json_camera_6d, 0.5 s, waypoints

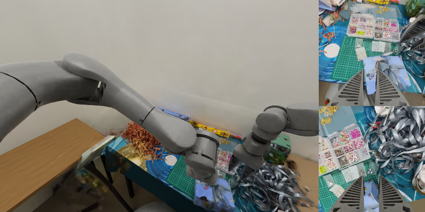R 360 315 603, -3 83 56, 62 45 -64, 42. L 184 313 561, 24 62 75, 89 16 -42, 34. Base. Camera 675, 0 -86 -51
{"right": {"position": [0.360, 0.315, 0.603], "rotation": [0.784, -0.327, 0.528, 0.620, 0.454, -0.640], "gripper": 0.042}, "left": {"position": [0.184, 0.313, 0.561], "rotation": [0.378, -0.767, 0.518, 0.895, 0.159, -0.418], "gripper": 0.034}, "base": [0.000, 0.000, 0.000]}

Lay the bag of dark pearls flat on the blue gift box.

{"right": {"position": [0.361, 0.339, 0.616], "rotation": [0.867, -0.264, 0.422, 0.497, 0.502, -0.708], "gripper": 0.043}, "left": {"position": [0.195, 0.324, 0.537], "rotation": [0.347, -0.685, 0.641, 0.929, 0.157, -0.335], "gripper": 0.031}, "base": [0.000, 0.000, 0.001]}
